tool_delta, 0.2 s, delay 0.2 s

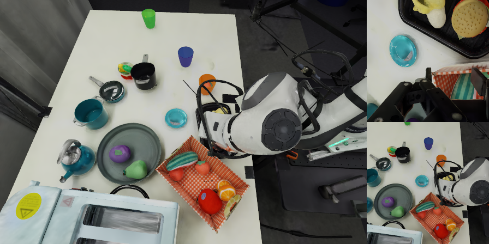R 85 588 245, -21 91 35, 48 41 -78, 57. Camera 746, 0 89 45, 100 0 0

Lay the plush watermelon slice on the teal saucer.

R445527501505487511501
